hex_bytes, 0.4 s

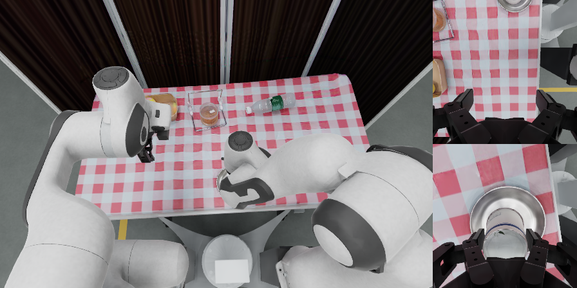R 60 994 316, 0 100 0, -20 0 -98, 57. L -204 740 338, 1 100 1, 1 1 -100, 85. Camera 1066, -1 91 42, 100 1 0

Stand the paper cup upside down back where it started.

9286066C3806800803545800800800800800800003
